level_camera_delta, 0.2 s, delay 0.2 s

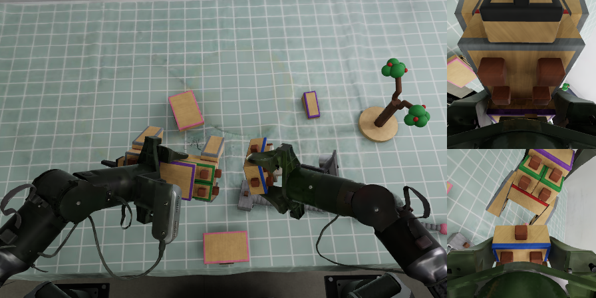R 65 648 218, -72 56 42, -25 -76 60, 63. L -81 638 211, 58 73 37, 14 -54 83, 63. Camera 856, 0 93 38, 100 0 0

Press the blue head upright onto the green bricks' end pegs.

R490470474476517528459 L501478508508498495459
